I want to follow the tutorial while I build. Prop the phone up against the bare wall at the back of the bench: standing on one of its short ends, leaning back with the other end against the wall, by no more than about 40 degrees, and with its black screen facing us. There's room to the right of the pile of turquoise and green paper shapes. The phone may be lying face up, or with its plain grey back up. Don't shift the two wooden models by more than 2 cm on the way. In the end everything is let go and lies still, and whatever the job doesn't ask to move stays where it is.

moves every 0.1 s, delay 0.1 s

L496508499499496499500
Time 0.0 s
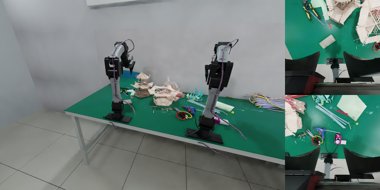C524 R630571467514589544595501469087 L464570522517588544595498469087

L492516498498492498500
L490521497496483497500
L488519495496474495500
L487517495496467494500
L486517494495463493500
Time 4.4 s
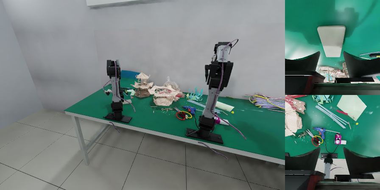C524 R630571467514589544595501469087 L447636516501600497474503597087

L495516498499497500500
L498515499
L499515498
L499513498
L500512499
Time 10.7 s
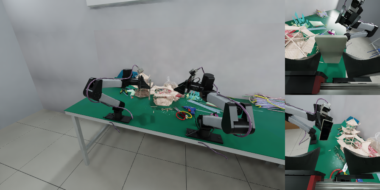C524 R557578456414491550550497586087 L518584472599500486487473405078

R473505501497493501500 L530469476525515485490
R476504503497495501500 L535456475524514484490
R480500505499497500500 L534451479518510487490
R481498507500498500500 L531449485513506489490
R484493508502499501500 L521452491510503491490
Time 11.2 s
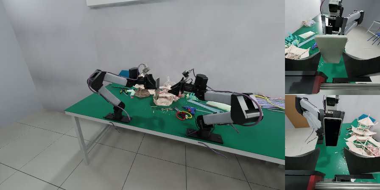C524 R546582455408493539538503592087 L532577462593495463463493407078

R486489509504500501500 L515458495507501492490
R490487508504501501500 L507472498506499494490
R491487508504501501500 L502484498504499495490
R495487507505501501500 L500486499504499495490
R498488506504502501500 L500485498504500495490
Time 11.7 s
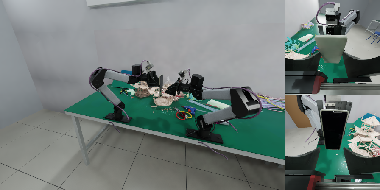C524 R542582456407493536536503593087 L535573461592495462462493408078

R499488504504502500500 L500485498504500495490
R499487503504501501500 L500485498504500495490
R499487503505501501500 L500485498504500495490
R499488503504501501500 L500485498504500495490
R499489503504501501500 L500485498504500495490
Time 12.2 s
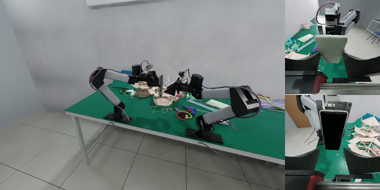C524 R542581457407493537537503593087 L535573461592495462462493408078

R499489503504501500500 L500486498504500495490
R499489503504501500500 L500486499504499495490
R499489503504501501500 L499487499503499496490
R500489502504501501500 L499488500503499496490
R499490502503501501500 L499488499503500496490
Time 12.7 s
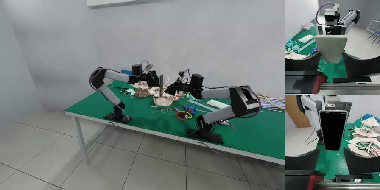C524 R542581457407493537537502593087 L535573461592495462462494408078

R499490502503501501500 L499488499503500496490
R499490502503501501500 L499489499503500497490
R499490502503501501500 L499489499503500497490
R499490502503501501500 L499489499503500497490
R500490502503501501500 L499489499502500497490
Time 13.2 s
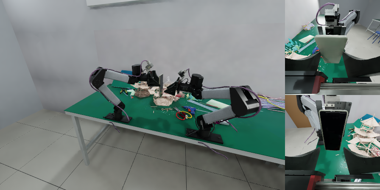C524 R542581457407493537537502593087 L535573461592495462462495408078

R500490502503501500500 L499488499502500497490
R500493502 L499489499502500497490
R500495502 L499489499502500497490
R500497501 L499489499502500497490
R500496501 L499489499502500497490
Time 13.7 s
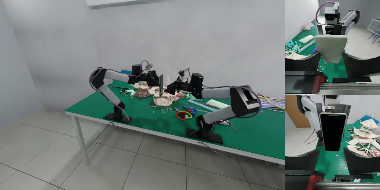C524 R542580457407492537537501593087 L535572461592494462462496408078

R500496501 L499489499502500497490
R500496501 L499490499502500497490
R500496501 L499492499
R500496501 L499495499
R500497501 L499497500
R500497501 L499497499
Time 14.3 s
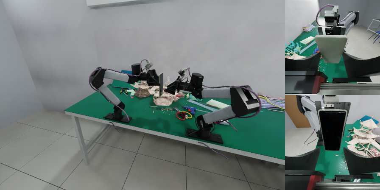C524 R542579457407492537537501593087 L535571461592493462462497408078

L500497500
L500497500
L500498500
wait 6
R496511500497501501500 L500498500
R492521501495501502500 L499497500
R489522503494502503500 L499497500
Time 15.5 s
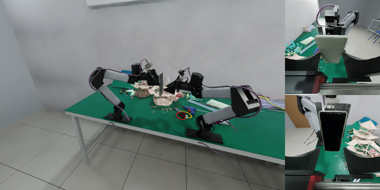C524 R540577457408489536537497593087 L535570461592493462462498408078

R489525505491503502500
R488509508495503502500
R489496510499503502500
R490494509500503502500
R492491508501502502500
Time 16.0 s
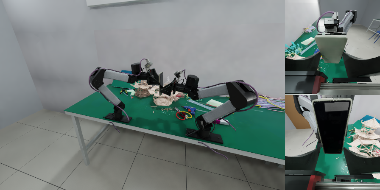C524 R534581460408490538538502592087 L535569461592492462462499408078

R494495506
R495498505
R497498503
R499499502
R500499501
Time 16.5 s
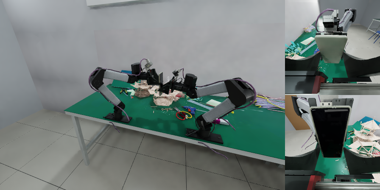C524 R533580461409489539539502592087 L535569461592493462462498408078

hold
R500499501500500501460
R500499501500500501460
R500500501500500500460
R500500501500500500460
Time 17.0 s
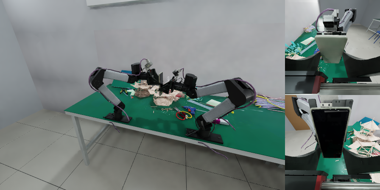C524 R532580461409489539539502592079 L535569461592493462462498408078

R500500501500500500460
hold
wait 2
L501500500500500500514
L501500500500500500510
L500500500500500500509
